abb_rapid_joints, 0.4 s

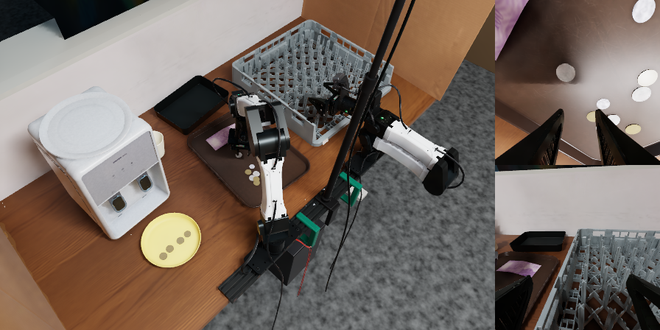R joints -1 1 1 -5 -8 1, 242 -233 188, 99 11 -8, 11 -99 -2, 93. L joints -31 112 77 -55 0 19, 310 73 58, 2 0 -100, -76 -65 -2, 32. Camera -302 672 1134, 42 -42 -80, -70 -71 1
T_ROB_R: MoveAbsJ [-0.8,1.0,0.9,-4.6,-7.9,1.0], vmax, fine, tool0;
T_ROB_R: g_MoveTo 93.4;
T_ROB_L: MoveAbsJ [-30.9,111.6,76.9,-55.2,0.2,19.5], vmax, fine, tool0;
T_ROB_L: g_MoveTo 32.1;

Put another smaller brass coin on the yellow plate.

T_ROB_L: MoveAbsJ [-38.5,115.1,80.6,-55.0,0.6,11.2], vmax, fine, tool0;
T_ROB_L: g_MoveTo 31.5;
